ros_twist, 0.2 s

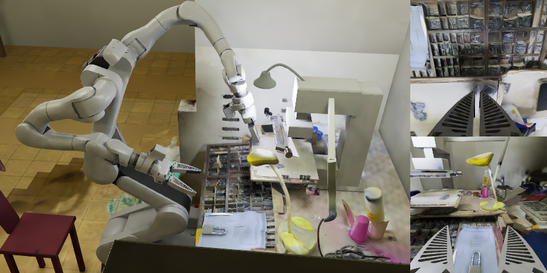R 356 -266 159, 93 -2 -36, -2 -100 0, 119. L 591 83 140, 36 0 -93, 1 100 0, 10. Camera 521 -1488 1217, -9 82 -56, 99 10 0

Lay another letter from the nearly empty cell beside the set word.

right_twist: {linear: {x: 0.000, y: 0.000, z: 0.000}, angular: {x: 0.00, y: 0.00, z: 0.00}}
right_gripper: {position: 0.119}
left_twist: {linear: {x: -0.027, y: 0.005, z: 0.063}, angular: {x: 0.00, y: 0.00, z: 0.00}}
left_gripper: {position: 0.009}
